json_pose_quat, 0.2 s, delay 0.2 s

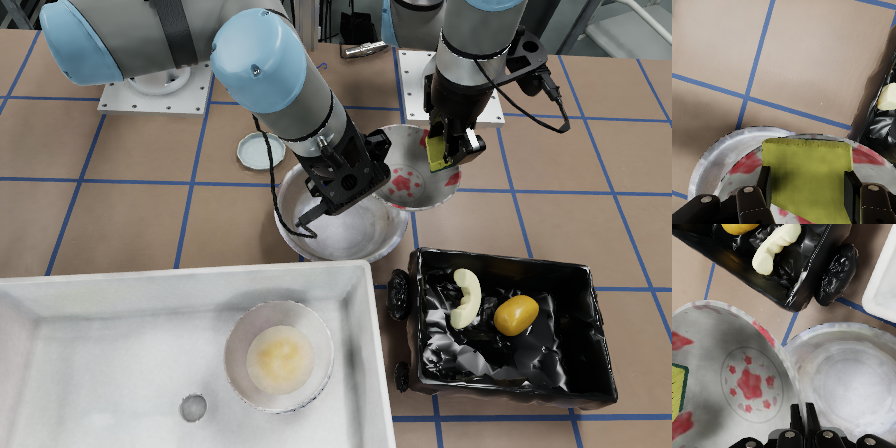R 495 96 272, -21 42 -88, 37 -80 -47, 6. L 441 215 295, -9 9 -99, 95 30 -6, 47. Camera 870 18 798, -50 6 -86, 1 100 6
{"right": {"position": [0.495, 0.096, 0.272], "rotation": [0.235, -0.947, -0.212, 0.059], "gripper": 0.006}, "left": {"position": [0.441, 0.215, 0.295], "rotation": [0.066, -0.590, -0.805, -0.010], "gripper": 0.047}}

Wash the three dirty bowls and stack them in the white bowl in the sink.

{"right": {"position": [0.499, 0.102, 0.292], "rotation": [0.153, -0.938, -0.307, -0.051], "gripper": 0.000}, "left": {"position": [0.435, 0.224, 0.319], "rotation": [0.099, -0.543, -0.828, 0.097], "gripper": 0.007}}
